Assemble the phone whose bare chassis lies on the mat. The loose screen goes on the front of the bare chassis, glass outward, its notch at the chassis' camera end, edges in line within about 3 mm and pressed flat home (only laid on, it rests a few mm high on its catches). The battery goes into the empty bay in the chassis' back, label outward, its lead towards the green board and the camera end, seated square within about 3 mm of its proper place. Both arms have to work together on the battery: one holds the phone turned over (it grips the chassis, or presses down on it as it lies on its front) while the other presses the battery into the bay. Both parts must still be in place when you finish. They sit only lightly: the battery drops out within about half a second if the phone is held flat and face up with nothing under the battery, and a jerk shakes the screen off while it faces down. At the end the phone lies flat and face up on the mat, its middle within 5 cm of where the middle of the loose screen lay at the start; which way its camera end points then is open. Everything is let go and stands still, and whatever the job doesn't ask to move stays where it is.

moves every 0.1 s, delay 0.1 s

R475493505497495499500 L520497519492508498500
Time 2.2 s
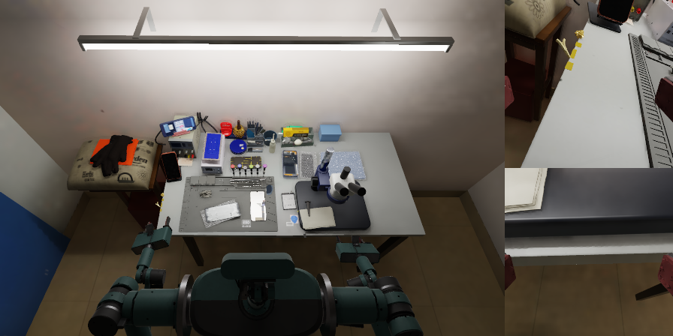C558 R615813356502563577600500498086e624793235 L403810375499538592594468514086e414800241

R450487508493489499500 L540493536484517496500
R440482511493487499500e509526574 L547486545484520496500
R441482511493488499500e504521584 L546486545484520496500
R443482511493488498500 L544487539484514495500
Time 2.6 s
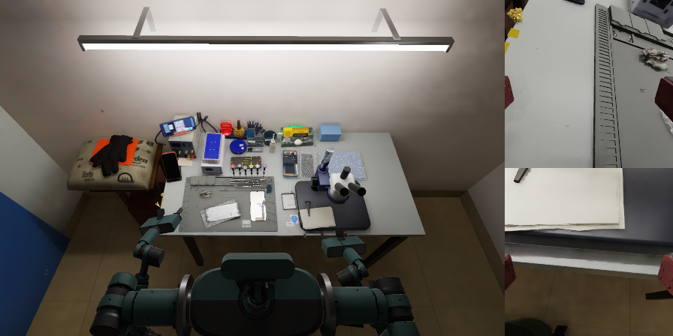C558 R594808360492570571599499513086e623801256 L419808389522557579593464500086e401806268

R441482512492488498500 L541487533484508496500
R443484517492492499500e468499585 L538490521485498495500
R445485522493496499500e468489580 L535491513487488495500
R451487528493500498500 L533494503487480496500
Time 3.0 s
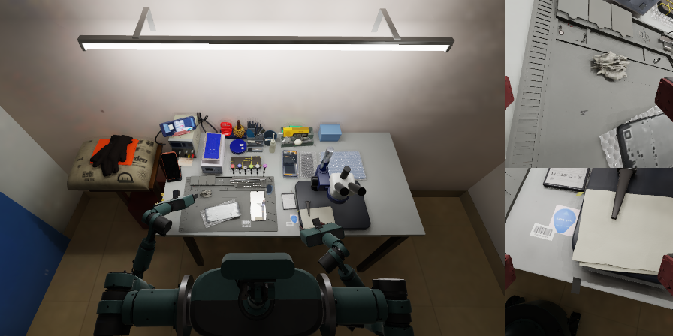C558 R570800366484578561597500526086e610803291 L436804401530571563590457505086e402802302

R451488533492504499500 L531495496486474497500
R452489536492507499500 L531495493486472497500
R453490537492508498500 L530496493487473497500
R453491538492508498500 L530496493487473496500
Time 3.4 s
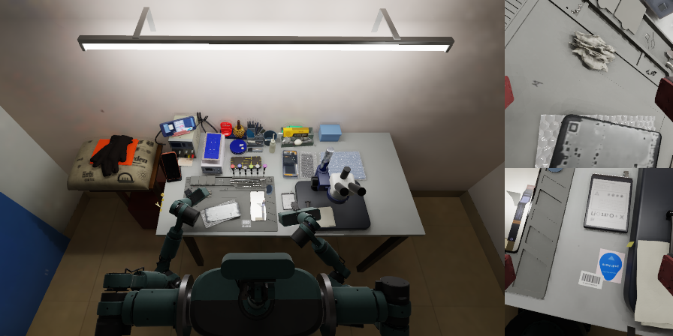C558 R549796381490584553598500519086e590793314 L449804399512583555577458547086e426797312

R454490538492508499500 L530496493487472496500
R460493532493507499500 L531495492487472497500
R466497526494506499500 L530495492486472497500
R478505517496504499500 L530495492486472496500
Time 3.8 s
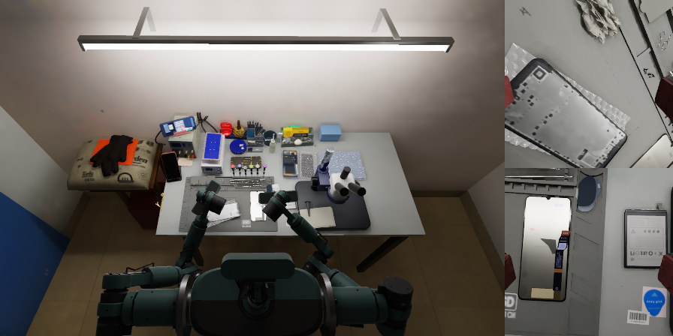C558 R531792396497589545600499507086e574778327 L461803396496592538547468582086e448786318

R487509510497502499500 L531495493487472496500
R494514503 L531495493487473497500
R499516500 L530495493486473497500
R501510499 L526497494488476497500
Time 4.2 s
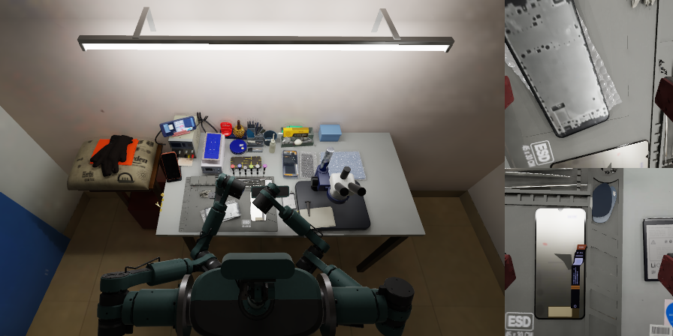C558 R525795400499591542600499504086e570773330 L474802393490598515506485599086e463770323

R501505498 L523498495490480498500
R501502498 L515504496493486498500e499485511
R501502498 L509508498496492499500e495496508
R501502498 L503514499499496500500
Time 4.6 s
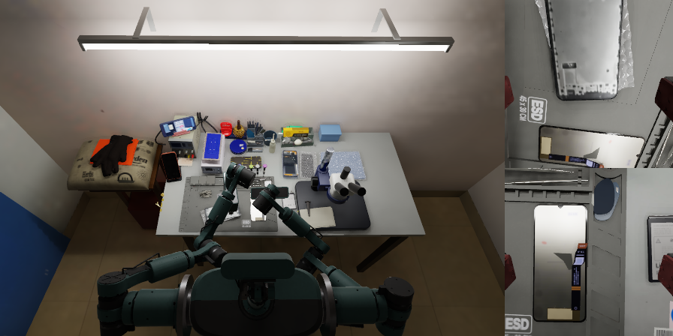C558 R525797400499591542600499504086e570774329 L483802391491600500482498598086e466758328

R501502498 L501516500
L499509500
L498503499
hold
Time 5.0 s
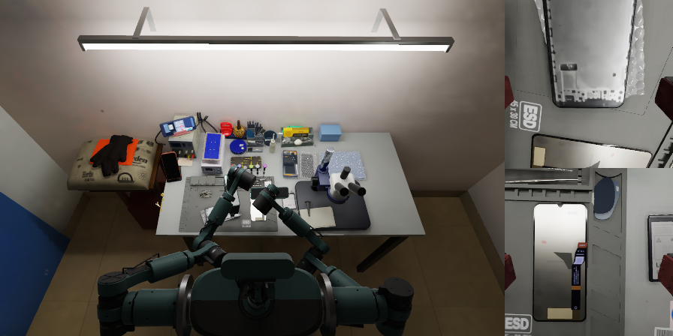C558 R525797400499591542600499504086e570774329 L484808391492600498479500598086e465760327

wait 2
L494510500
L489519500
L489522499
L492520499
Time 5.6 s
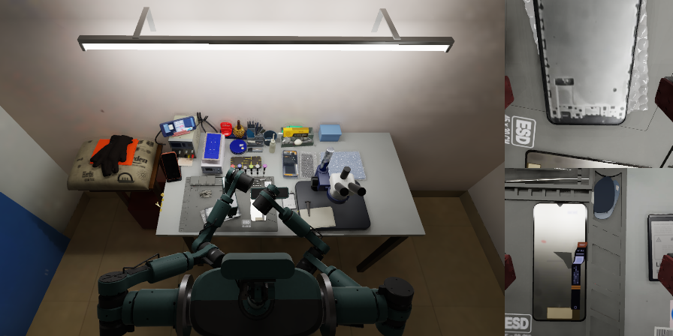C558 R525797400499591542600499504086e570774329 L481812390491600498478500598086e464763327

L496517499
L498514500
L499510500e493506502
L500507500e493505503
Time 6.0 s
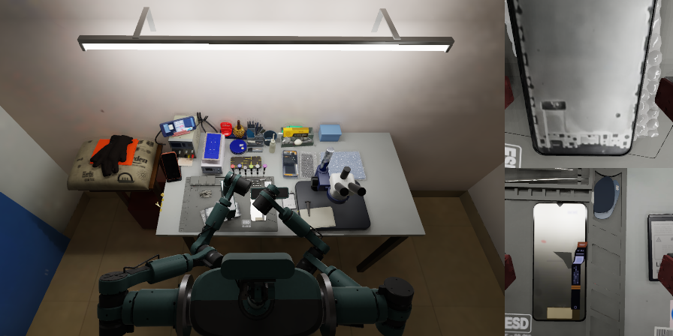C558 R525797400499591542600499504086e570774329 L479819391491600499478499598086e462767325

L500504500
hold
hold
hold
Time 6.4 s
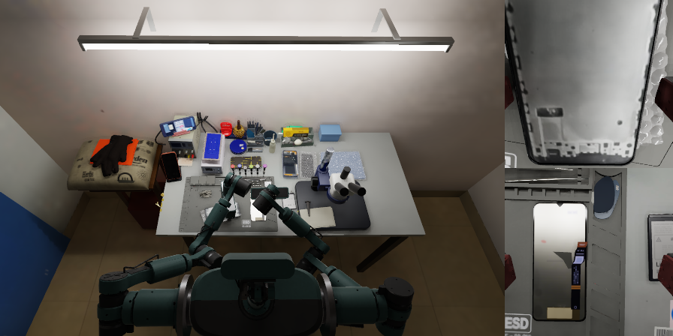C558 R525797400499591542600499504086e570774329 L479820391491600499478499598086e461768326

L500501499
hold
L499501500500500500460
L500500500500500500460
L500500500500500500460
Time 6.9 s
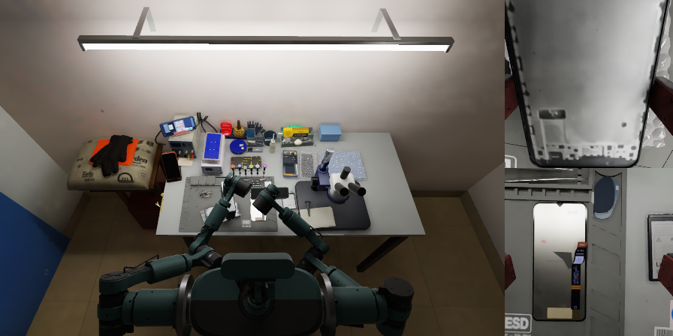C558 R525797400499591542600499504086e570774329 L479821390491600498478500598075e461768326

L500500500500500500460
L500500500500500500460
L500489500
L501477500500501499490
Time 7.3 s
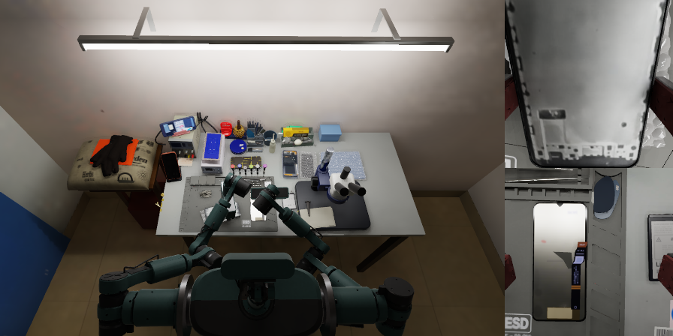C558 R525797400499591542600499504086e570775328 L479820390491600498478500598075e461768326

R499497496501501512500 L503473500504504496490
R497493492502502524500 L505474500507507494490
R499494490501503528500 L507482498510511491490
R498494489501503528500 L510486498513514488490
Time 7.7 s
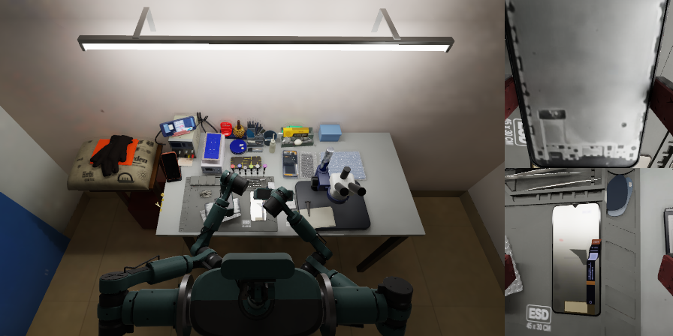C558 R525795398480588543598521503086e574781324 L481809391499600507487493599075e462770323

R498493490501503528500 L511491496514516487490e490530480
R498493490501502528500 L511492497515517486490e485530481
R498493489501502528500 L511493497515517485490
R498493489502503528500 L512492497515517485490
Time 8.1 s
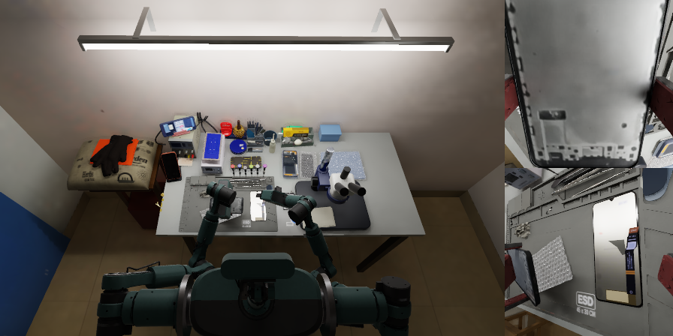C558 R524793394451574545583555500086e578791313 L485804390519595524505475597075e460779316

R498492489502503528500 L511492497516517485490
R499492489501502528500 L511491497516517485490
R498492490501502528500 L511491496515518486490
R498492490501503528500 L512491497516518486490
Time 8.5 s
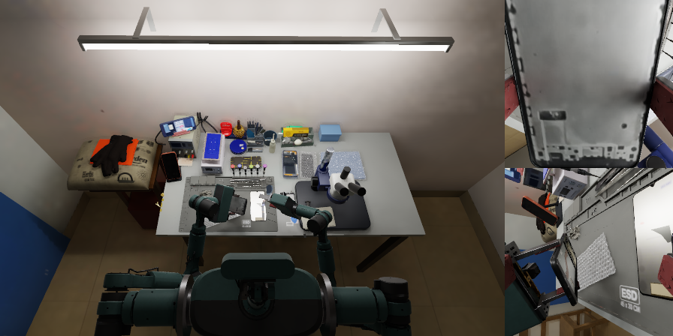C558 R523789389424543549549587500086e579799294 L491800389550578537522447581075e453790307

R498493490500502527500 L511491497516517485490
R498493491500502526500 L511491496515517485490
R496495494500502520500 L511490497515517485490
R495496497500502515500 L511489497515517485490
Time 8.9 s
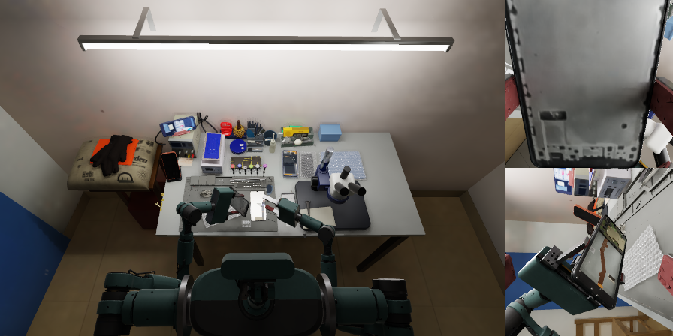C558 R522785385415511552513599500086e577801280 L496795388575555537527423558075e445796302

R492497502500501509500e506502495 L510489497515517485490
R490499505500500504500e510504502 L510490497516517485490
R494500503 L510489497516517485490
R498500501 L510489497515518485490
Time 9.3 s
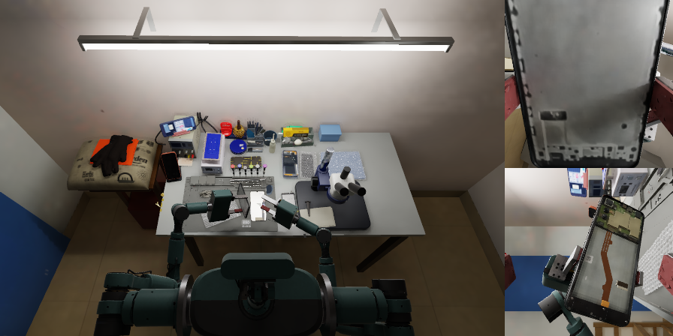C558 R519785386415501553502600500086e578802277 L500792387591531526522409534075e436799302

L508488498514516486490
Re514504500 L506488499513514487490
Re517505500 L505490499511513489490
L503491499509511491490
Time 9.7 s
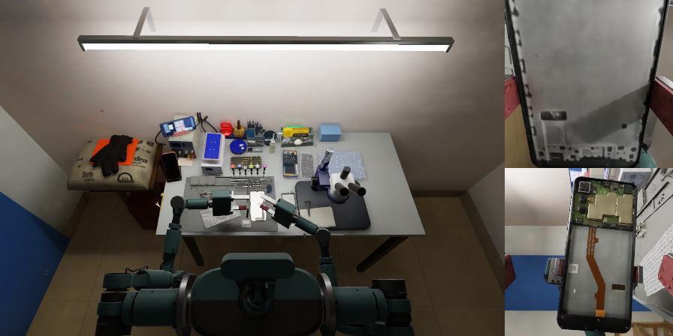C558 R518784386415501553501600500086e580802278 L504787386600506505505400507075e430797310

L501494500505506495490
L500497501
hold
hold
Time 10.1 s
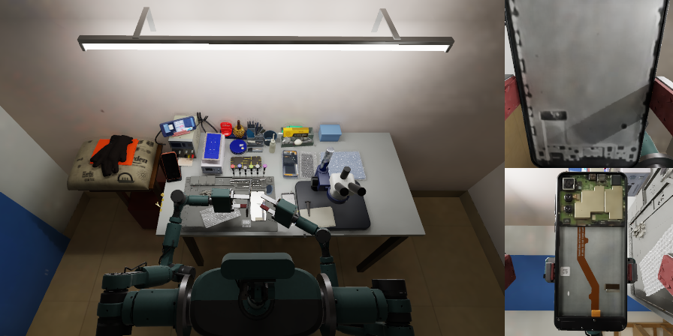C558 R518784386415501553502600501086e581803278 L505785386600499498499400501075e428794315

hold
hold
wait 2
R489501506
R479503512499500500500
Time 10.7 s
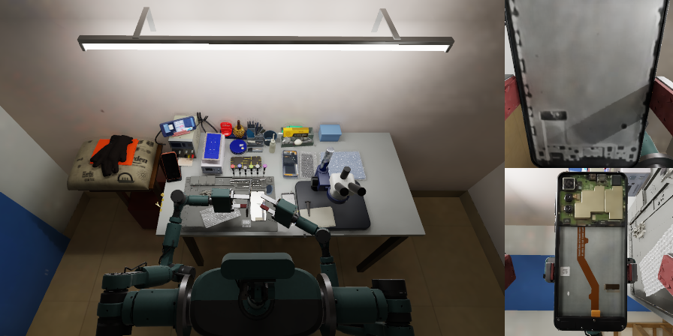C558 R518784386415501553502600501086e582803278 L505785386600499498499400501075e428794315

R478502513
R480501512e501499512
R484500509e505500511
R488500508
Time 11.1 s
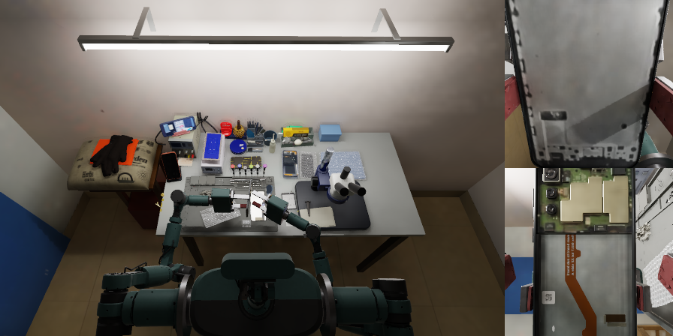C558 R509785391415501553501600499086e579802283 L505785386600499498499400501075e428794315

R491499506
R494500504
R497500502499500500460e506501503
R499500501499500500460e507502502
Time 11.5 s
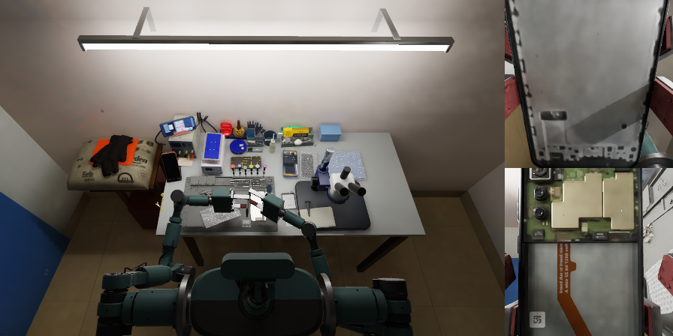C558 R505786393415502553501600499081e579801285 L505785386600499498499400501075e428794315

R501500500500500500460
R500500500500500500460
R500500500501500500460
hold
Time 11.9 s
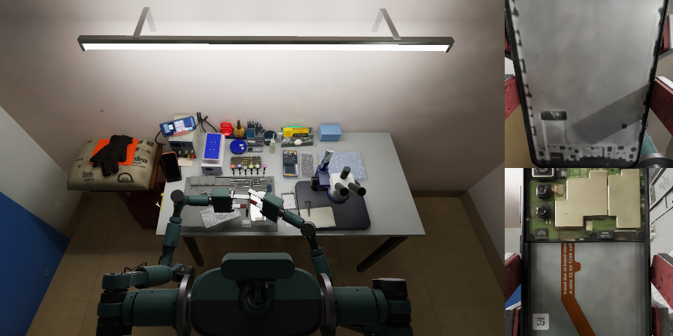C558 R505785393415502553501600499075e581801286 L505785386600499498499400501075e428794315

hold
hold
hold
L500501500500500500514
L500500500500500500513
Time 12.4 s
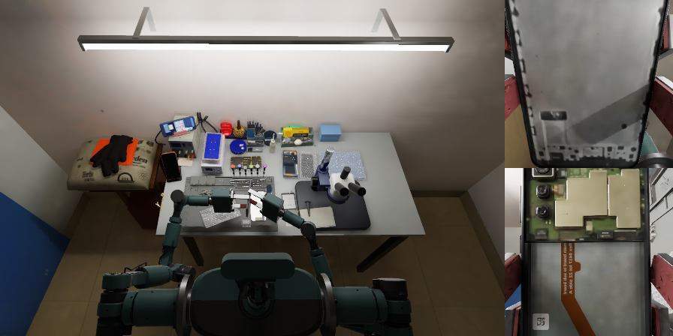C558 R505785393415501553501600499075e581802286 L505785386600499498499400501076e428794315

L500500500500500500509
hold
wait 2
L485500500
L470500501
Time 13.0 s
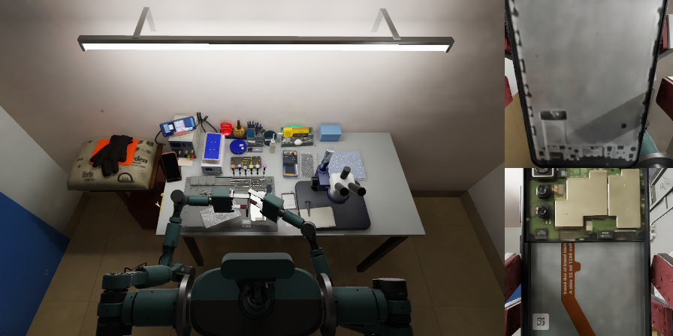C558 R505785393415501553501600499075e581802286 L505785386600499498499400500088e428794315

R502506502499500488490 L460501502
R505512504499499476490 L456500502
R506513505500498472490e506496528 L474500501
R506513505499497472490 L493500501
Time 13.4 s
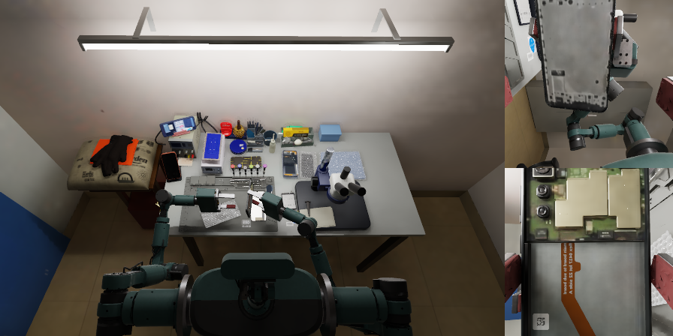C558 R506789394417521551523597497075e581801291 L488785386600499498499400500088e420795316

R507514506500498471490
R507513506500498472490
R507512505499498472490
R507512506499498472490
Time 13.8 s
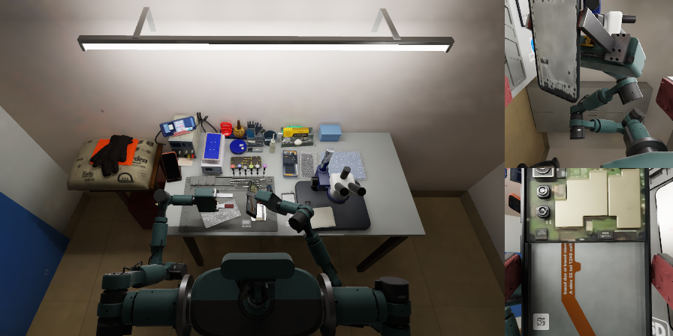C558 R509795396431554548561579498075e582796305 L487785386600499498499400500088e419795316

R507512506499498472490
R507512505499498472490
R507512505500497472490
R507512505499497473490
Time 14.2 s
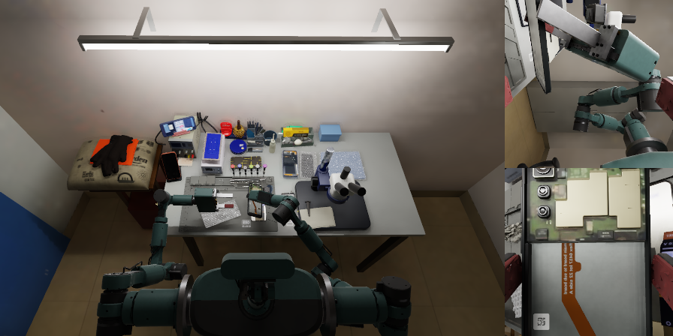C558 R512801398458579545588547499075e579788318 L487785386600499498499400500088e419795316

R507512505499498474490
R506511505500498474490
R505513504500499479490
R504514503500499484490
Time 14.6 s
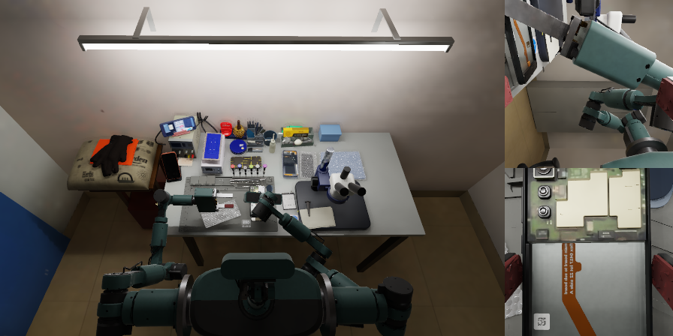C558 R515807400489589544599511502075e572778326 L487785386600499498499400500088e419795316

R503516502499499491490
R500515501500499496490
R500514500
R500513500
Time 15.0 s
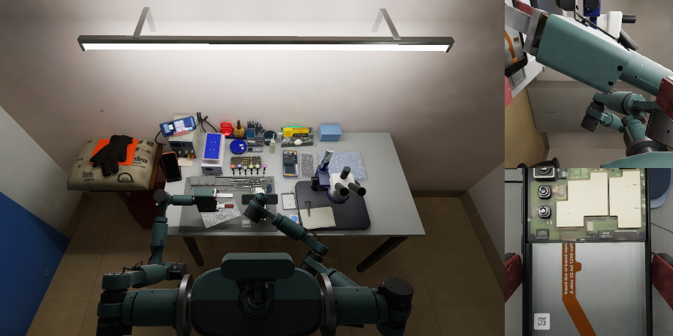C558 R516813401499590544600499503075e569775327 L487785386600499498499400500088e419795316

R501508500
R501502500
hold
hold
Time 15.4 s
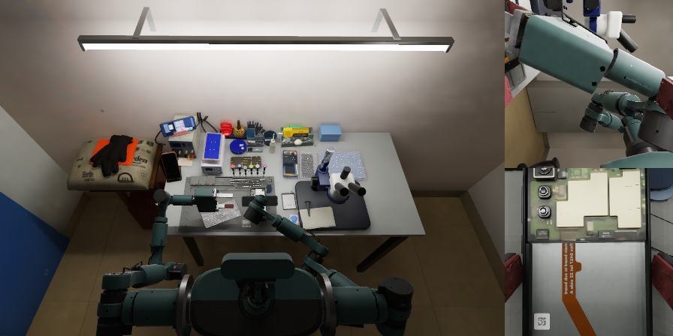C558 R516816401500590544600499503075e570776326 L487785386600499498499400500088e419795316

R500504500
R499508501
R499508501499501500490
R500507500
R500505500
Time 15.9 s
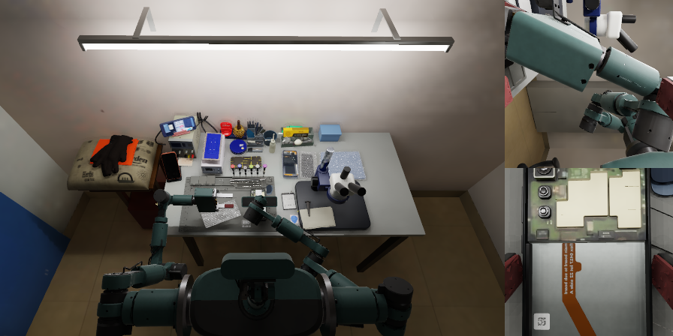C558 R516818401500590543600499502075e570776326 L487785386600499498499400500088e419795316

R500504500
R500504500
R500505500
R500503500
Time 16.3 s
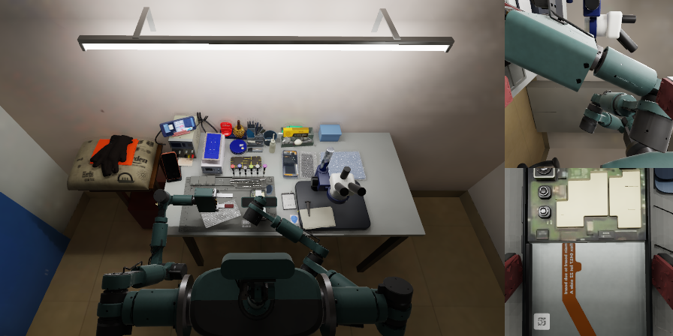C558 R516819401501590543600499502075e569777326 L487785386600499498499400500088e419795316

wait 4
R499502499
R499503499
R500503500
R500504500
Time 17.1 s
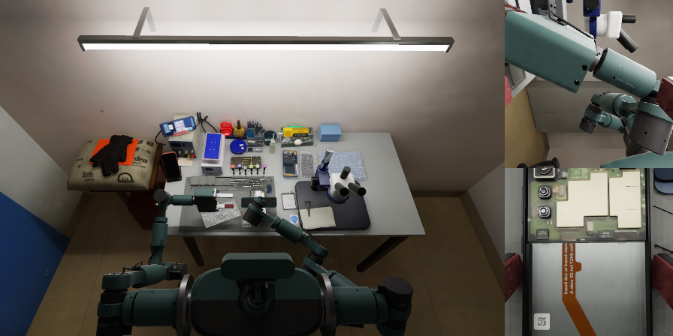C558 R516819401501590544600498502075e569777325 L487785386600499498499400500088e419795316

R499503500
R499503500
R499503500
R499503500
R500503500
R499503500
R499503500
R499503500
R499503500
R499503500
R499503500
R500503500
R500503500
R499498500
R498494499
R499496499500500501514
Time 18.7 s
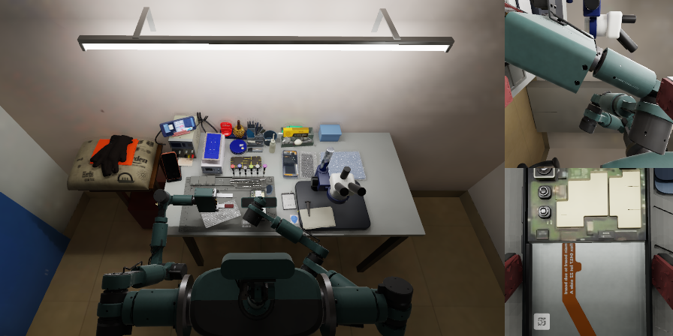C558 R516819401501590544600498502075e569777325 L487785386600499498499400500088e419795316

R500499499500500500512
R500500500500500500509
hold
hold
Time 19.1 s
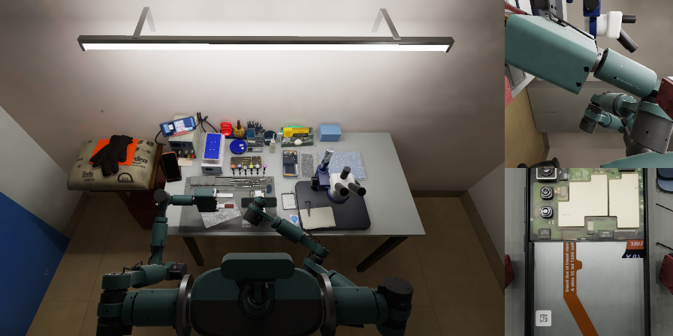C558 R516819401500590544600498503088e570777325 L487785386600499498499400500088e419795316

hold
R500496500
R500492500
R500490500
R500490500
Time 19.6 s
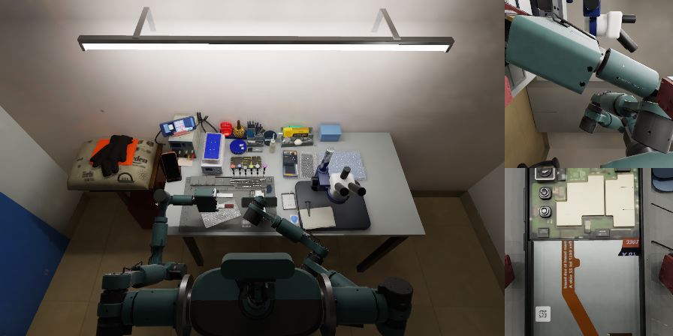C558 R516818401500590543600498502088e570777326 L487785386600499498499400500088e419795316

R500493500500500500480
R500497500500500500480
R500500500500500500474
R500501500500500500480
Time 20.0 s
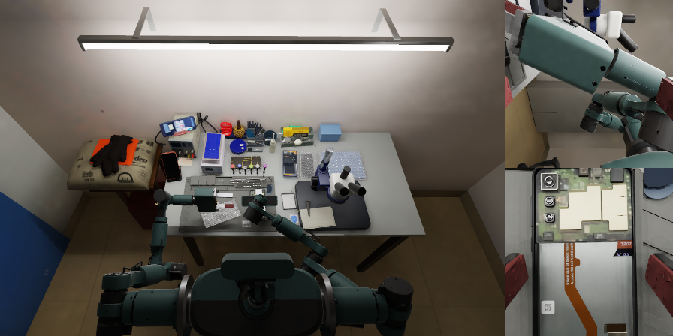C558 R516816401501590543600498502065e569776326 L487785386600499498499400500088e419795316

R500504500500500500477
R499506500500500500483
R500508500500500500492
R500509500
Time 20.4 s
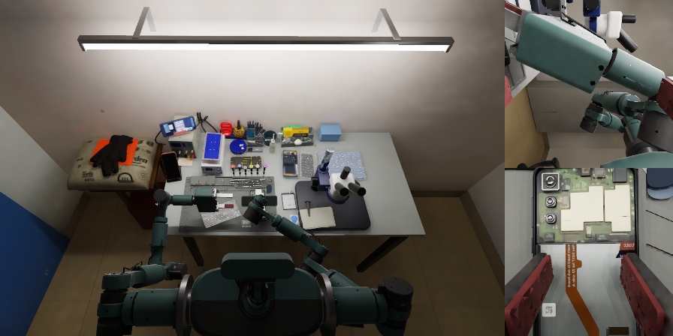C558 R516817401500590543600499502039e569776326 L487785386600499498499400500088e419795316

R500507500
R500506500
R500505500
R500505499
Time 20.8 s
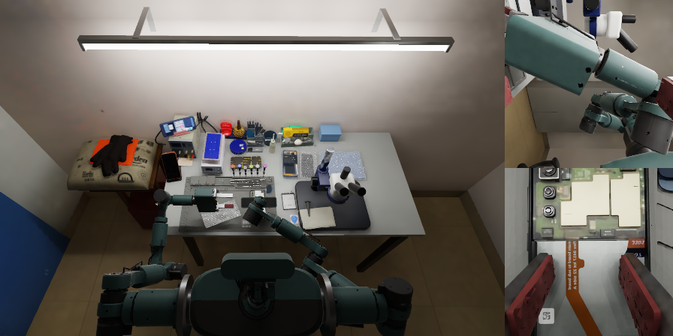C558 R515819401500590544600499503037e569777325 L487785386600499498499400500088e419795316

R501503499
hold
R500502500
hold
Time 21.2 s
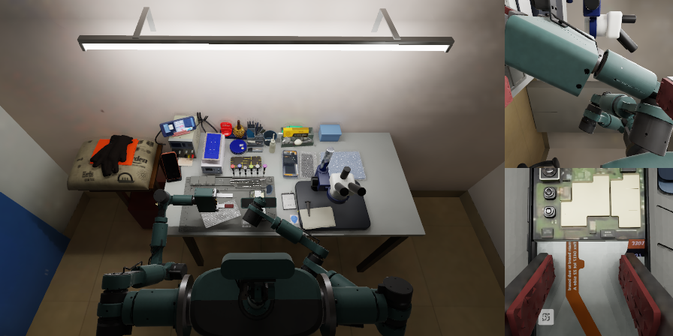C558 R515819401500589545600498503037e569777325 L487785386600499498499400500088e419795316

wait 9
R500492499
R500483499
R506475500 L512507511497495511482
R512469501 L523514523495489523482
R525471500499499500511 L526515527496488526475
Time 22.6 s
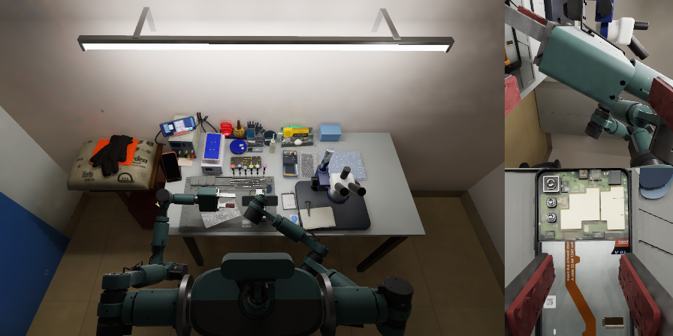C558 R517813400500590543600499502037e571776327 L491788389599512503512401505075e421795317

R539475500498498500511 L525516527496488526480
R553485500498498500519 L525515527496489526474
R561492500498498500515 L525514527496489526480
R557499500498499500518 L525514528496488526474
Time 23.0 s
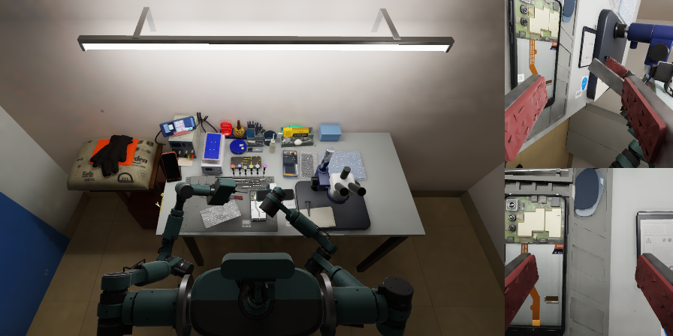C558 R535803401499591541600499506060e580778330 L501795401585549516547413518041e428789324

R548502499498499500512 L525513527496489526480
R532508499 L522513523497491522481
R519511500 L519512520498493518486
R509515500 L515513514499495511495
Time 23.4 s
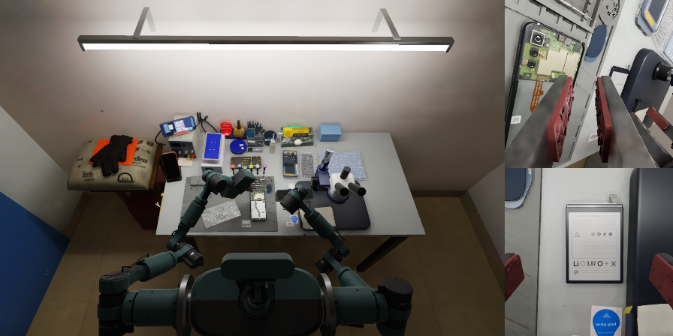C558 R552805401499592539600499507075e592783330 L511802411560577523570436532010e438777334

R502516500 L512512510500498506500
R500510500 L510513506
R500503500 L508513504
L504508502
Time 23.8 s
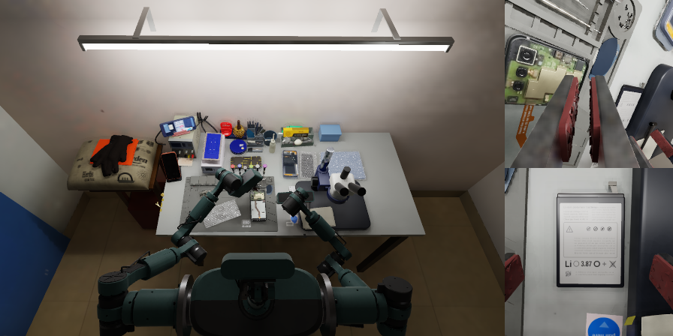C558 R553809400498592539600499507075e593786328 L515808415552582524573442536006e443771337

L501501501
hold
hold
hold
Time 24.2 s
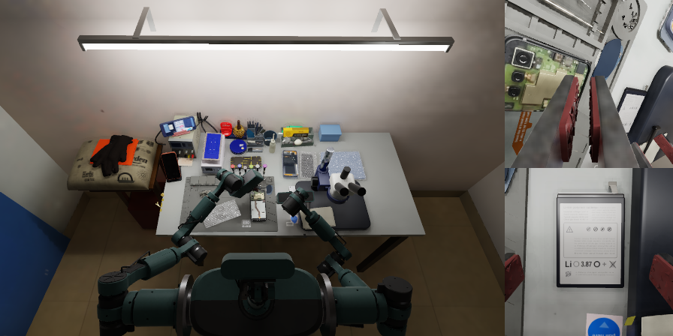C558 R553809401498592539600499507075e593786328 L516810415552582524574443536006e443771337

hold
R500505505500500500482 L499512500
R499510511500500500482 L499523501
R499514511500500500479 L499522500
R499515509500500500484 L498518499
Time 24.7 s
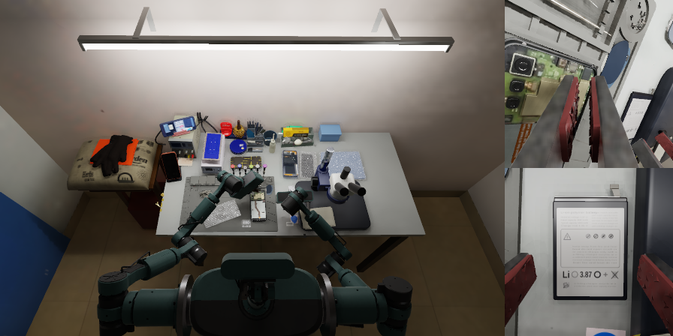C558 R553813403498592539600499507056e594786328 L516814415552582524574442535006e443772336

R500516504499500500489 L498512499
R500516501499500500493 L498508499
R500513500 L498504500
R500509500
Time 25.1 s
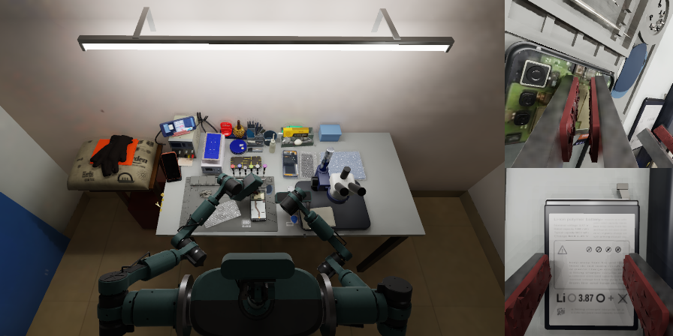C558 R553818405498592538600499507042e594786327 L516818415553581525573442535006e443773335

R498504499
R496501499
R493501499
R491501499
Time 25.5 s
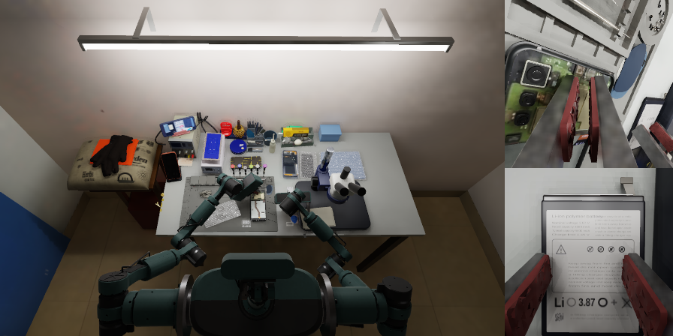C558 R552819406499592539600499507041e594786327 L516818415553581525573441535005e442773335

R492500499
R495499499
R499497499
R500495499
